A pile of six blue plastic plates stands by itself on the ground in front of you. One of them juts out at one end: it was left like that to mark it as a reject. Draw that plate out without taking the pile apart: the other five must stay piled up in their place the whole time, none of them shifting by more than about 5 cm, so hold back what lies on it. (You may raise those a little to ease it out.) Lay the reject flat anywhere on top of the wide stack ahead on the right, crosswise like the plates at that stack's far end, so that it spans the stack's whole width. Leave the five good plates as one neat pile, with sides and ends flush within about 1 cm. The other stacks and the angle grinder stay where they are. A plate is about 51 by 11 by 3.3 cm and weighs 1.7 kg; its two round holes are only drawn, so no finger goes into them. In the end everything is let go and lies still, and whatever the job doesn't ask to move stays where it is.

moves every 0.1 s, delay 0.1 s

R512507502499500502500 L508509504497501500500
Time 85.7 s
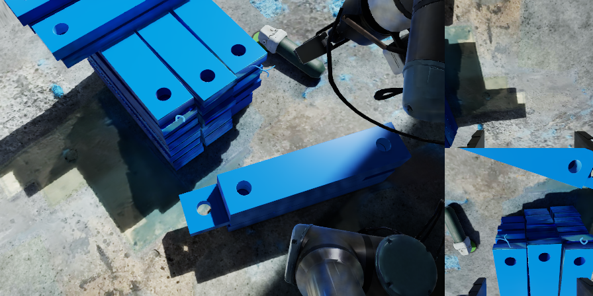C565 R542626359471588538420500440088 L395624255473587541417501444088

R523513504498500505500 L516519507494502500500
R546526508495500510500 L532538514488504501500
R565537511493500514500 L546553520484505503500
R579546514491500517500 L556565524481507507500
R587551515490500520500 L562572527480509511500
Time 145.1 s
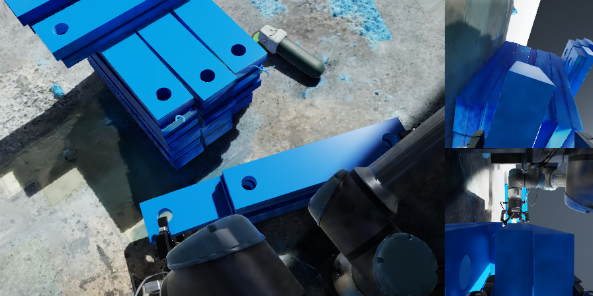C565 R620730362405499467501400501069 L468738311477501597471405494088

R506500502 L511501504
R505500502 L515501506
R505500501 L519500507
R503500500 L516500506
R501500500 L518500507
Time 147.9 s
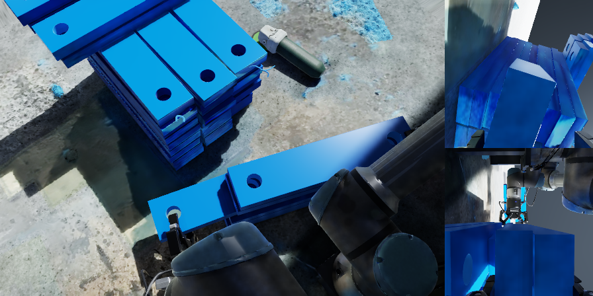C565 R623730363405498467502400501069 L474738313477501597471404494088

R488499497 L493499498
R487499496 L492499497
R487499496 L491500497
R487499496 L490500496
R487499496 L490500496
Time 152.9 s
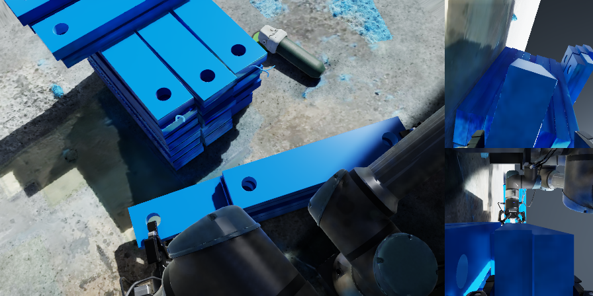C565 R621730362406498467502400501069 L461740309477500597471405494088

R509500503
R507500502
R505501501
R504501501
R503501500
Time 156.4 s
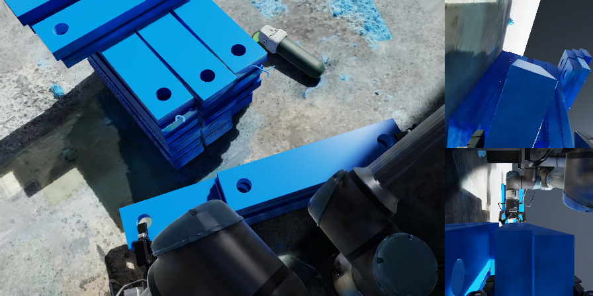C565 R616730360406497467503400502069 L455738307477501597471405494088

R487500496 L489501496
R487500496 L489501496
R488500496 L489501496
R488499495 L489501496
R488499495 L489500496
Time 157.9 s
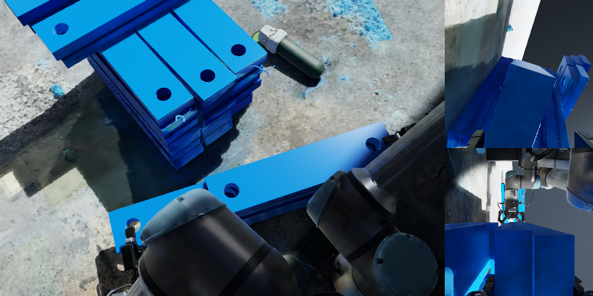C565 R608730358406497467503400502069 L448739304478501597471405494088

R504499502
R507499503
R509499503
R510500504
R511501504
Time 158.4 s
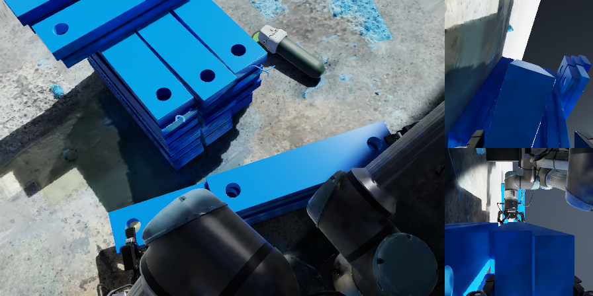C565 R610730359406497467502400502069 L448740304477501597471405494088

R511501504
R511501504
R511500504
R512500504
R512500504
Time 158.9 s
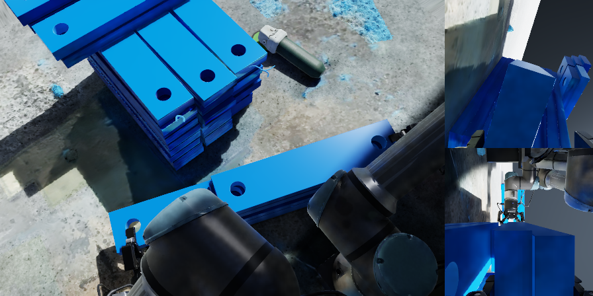C565 R613730360406497467502400502069 L448740304477500597471405494088

R512500504
R511500504
R511500504
R511501504
R511501504
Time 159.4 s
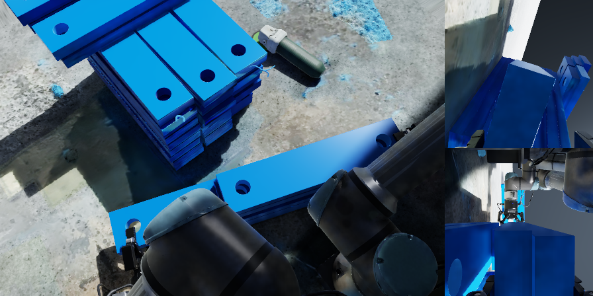C565 R616730361406497467503400502069 L448740305477500597471405494088

R512501504
R512500504
R512500504
R512500504
R511500503
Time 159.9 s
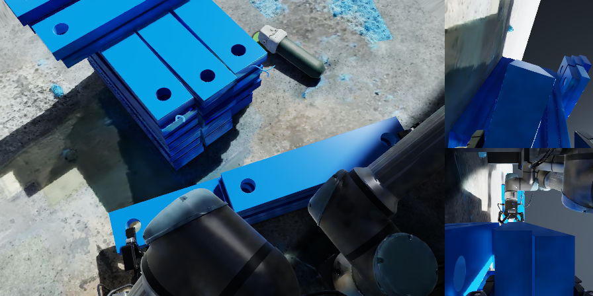C565 R619730362406497467503400502069 L448740305477501597471405494088

R511501503
R511501503
R511501504
R510500504
R509500503
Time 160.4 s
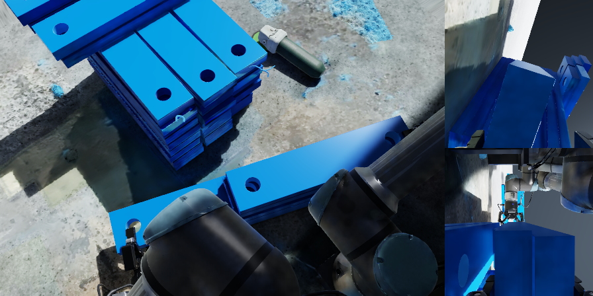C565 R622730363406497467503400502069 L448740304477501597471405494088

R507500502
R505500501
R503501501
R502501500
hold
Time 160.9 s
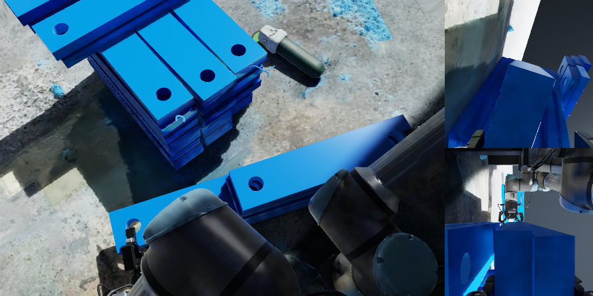C565 R624730363406497467503400502069 L448740304477501597471405494088

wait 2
L500498500
L500496500
L500494500
R499500500500500501490 L500493500
R498500499 L500494501
R496500499 L500496501
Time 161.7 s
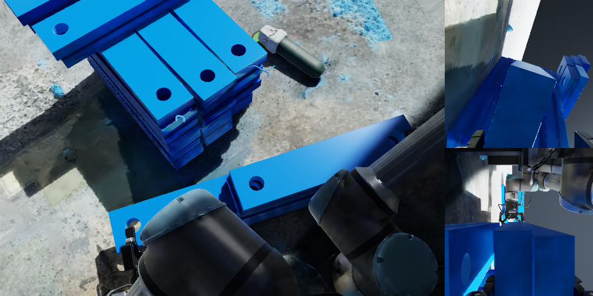C565 R624730363406497467503400502069 L448739304477501597471405494088

R495500499 L499497501
R495500498 L498499500
R493500498 L497499500
R492500497 L495500499
R490500497 L493500499
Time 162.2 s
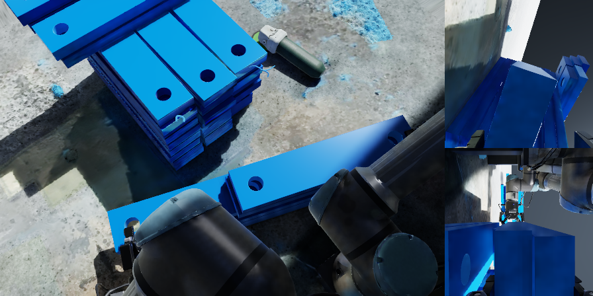C565 R623730363406496467503400502069 L447738305477501597471405494088

R489499497 L491500499
R488499496 L490500498
R487498496 L489500498
R487498496 L489500498
R486498496 L489500498
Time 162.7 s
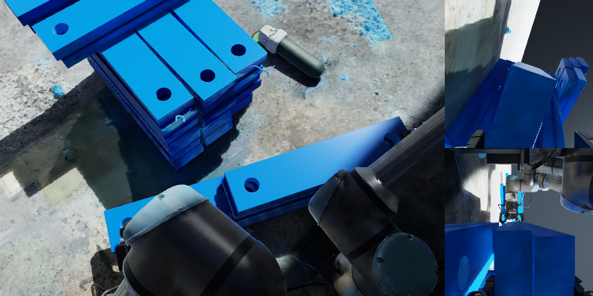C565 R620730362406496467504400502069 L444738304477500597471405494088

R486499496 L489501498
R486499496 L489501498
R487499496 L489501498
R487499496 L489501498
R487498496 L489500498
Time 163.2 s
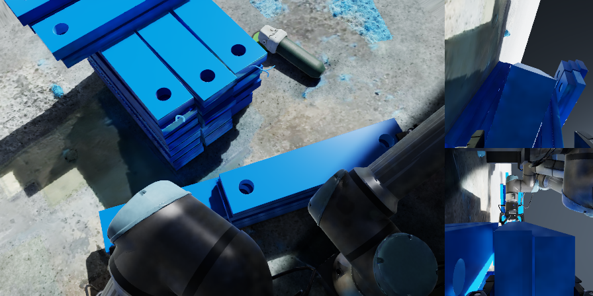C565 R617730361406496467504400502069 L441738304477500597471405494088

R487498496 L489500497
R486498496 L489500497
R486498496 L489500497
R486499496 L489501498
R486499496 L489501498
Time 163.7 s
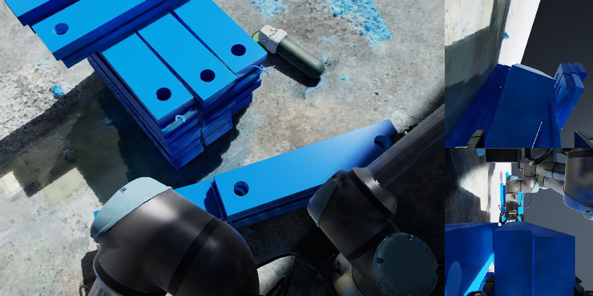C565 R613730359406496467504400502069 L437738303477500597471405494088

R486499496 L489501498
R487499496 L489501498
R488498496 L490500498
R489498496 L491500499
R492498497 L494502499
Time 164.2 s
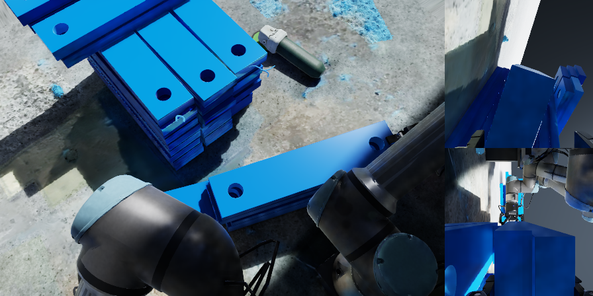C565 R610730358406496467504400502069 L434738303477501597471405494088

R494499498 L496504500
R496499499 L498506500
R497499500 L500508501
R498499500 L500506501
R499498501 L500505501
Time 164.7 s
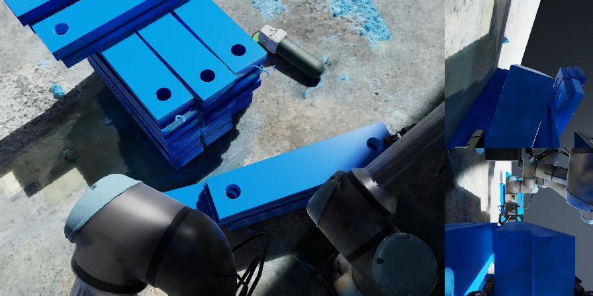C565 R609730358406496467503400502069 L433739302477501597471405494088

R502498501 L500503500
R504499502 L501502500
R506499503 L501501500
R508499503
R510500504
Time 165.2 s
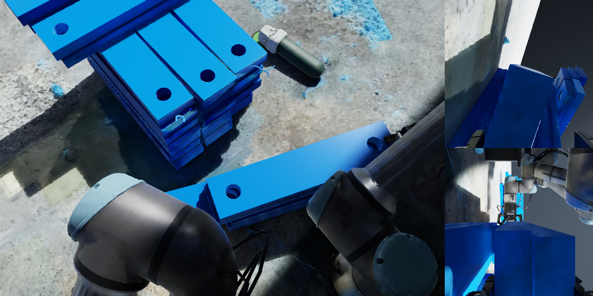C565 R609729359406496467503400502069 L433740302477501597471405494088

R510501503
R511501504
R511501504
R511501504
R511501504
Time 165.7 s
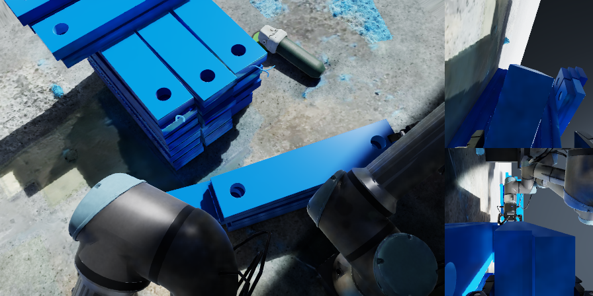C565 R612729360406496467503400502069 L433740302477501597471405494088

R511501503
R511501503
R511501503
R511501504
R511501504
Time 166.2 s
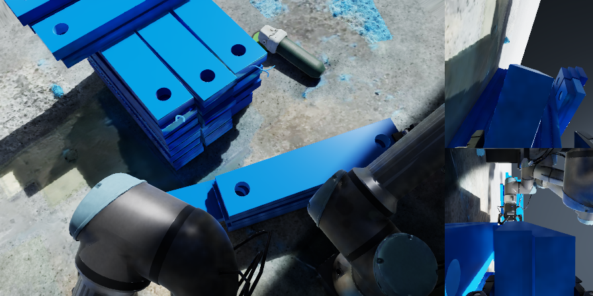C565 R615730361406496467503400502069 L433740302477501597471405494088

R511500504
R511501504
R511501503
R512501503
R512501503
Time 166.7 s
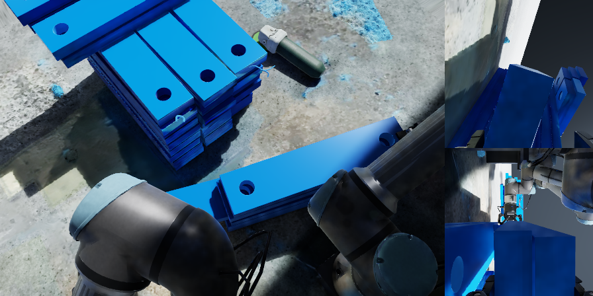C565 R618729362406496467503400502069 L433740302477501597471405494088

R512501504
R511501504
R511501504
R511500504
R511500503
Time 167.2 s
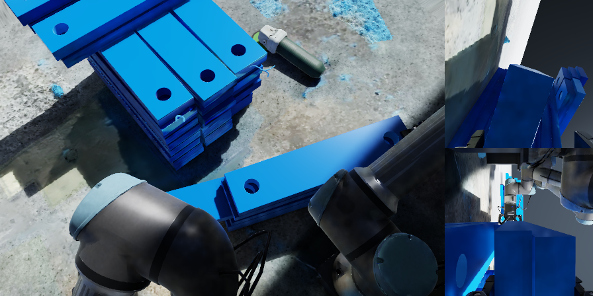C565 R621730363406496467503400502069 L433740303477501597471405494088

R511500503
R510501503
R509501503
R507501502
R505501501
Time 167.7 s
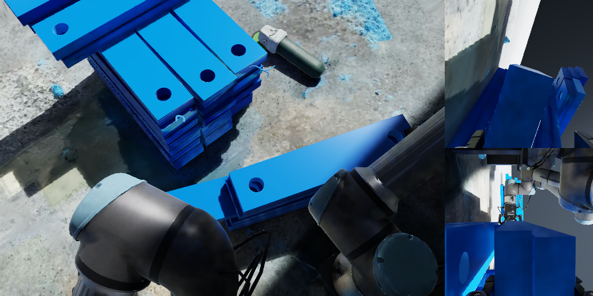C565 R624729364406496467503400502069 L433740303477501597471405494088

R503501500
R502501500
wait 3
L500498500
L500496500
L499495500
R499501499 L499494500
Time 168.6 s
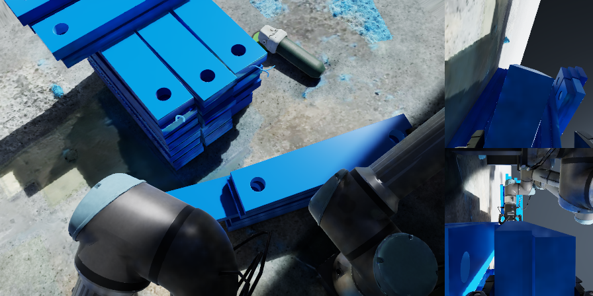C565 R624729364406496467504400502069 L433739303477501597471405494088

R498501499 L499495501
R497501498 L498496501
R496501498 L497498500
R495500498 L497499500
R493499498 L495499500
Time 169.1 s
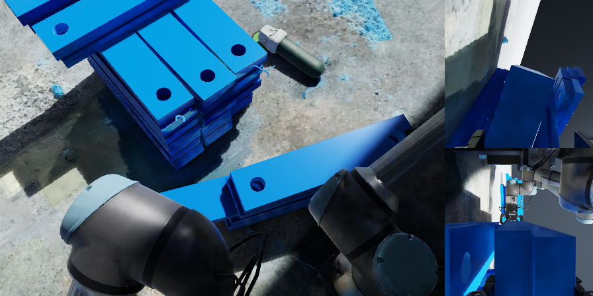C565 R624730363406496467504400502069 L432738303477501597471405494088

R492499497 L494500499
R490499497 L491500499
R488499496 L489500499
R486499496 L488500499
R485499495 L487500499
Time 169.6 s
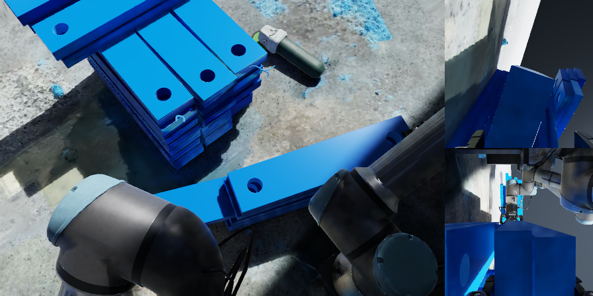C565 R622730362406496467504400502069 L430738302477501597471405494088

R485498495 L486500499
R485498495 L486499499
R485498495 L486499499
R485499495 L486499499
R485499495 L486500499
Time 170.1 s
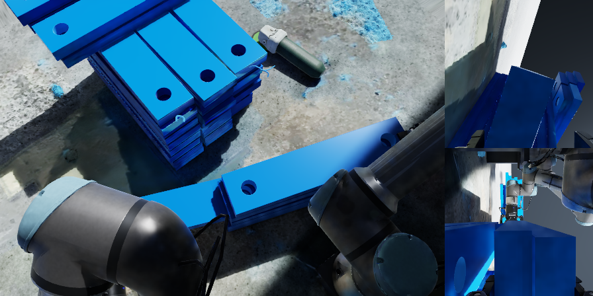C565 R617730361406496467504400502069 L425738302477501597471405494088

R485499495 L486500499
R485499495 L486500499
R485499495 L486500499
R485499495 L486499499
R485499495 L486499499
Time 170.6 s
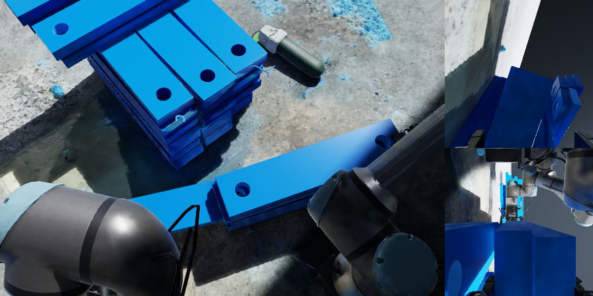C565 R613730360406496467504400502069 L421738301477501597471405494088

R485498495 L486499499
R485498495 L486499499
R486498496 L488500499
R488499496 L489500499
R491499497 L492501500
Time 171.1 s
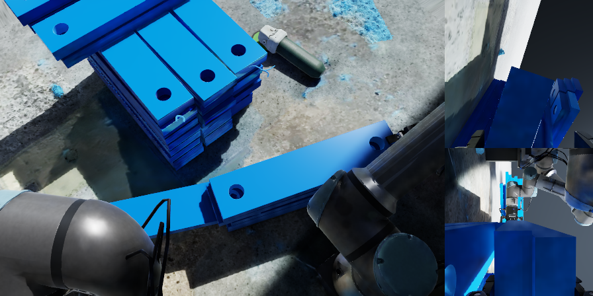C565 R610730358406496467504400502069 L417738301477501597471405494088

R494499498 L495502500
R496499499 L497503501
R498499500 L499504501
R501499501 L500504501
R503499502 L500503501
